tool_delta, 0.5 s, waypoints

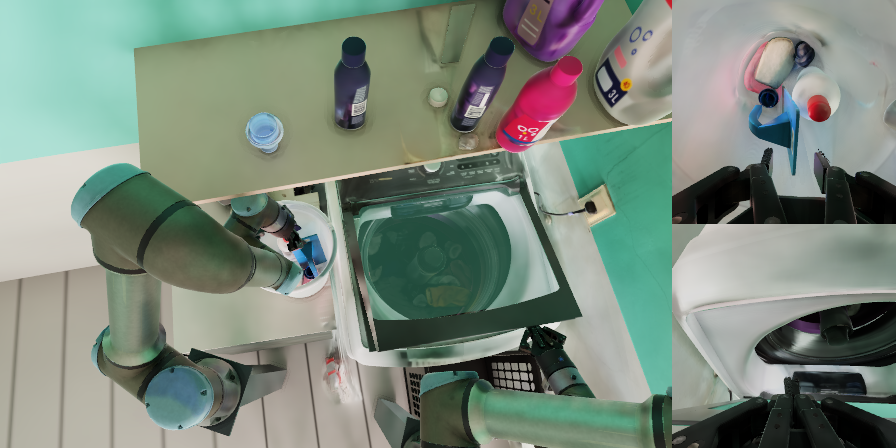R 524 1216 103, -14 57 81, -99 0 -17, 0. L -115 1213 351, 30 95 1, -30 9 95, 44. Camera 757, -1 95 30, 100 1 0

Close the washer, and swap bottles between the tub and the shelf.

R570501530500500500500 L500500500500500500501
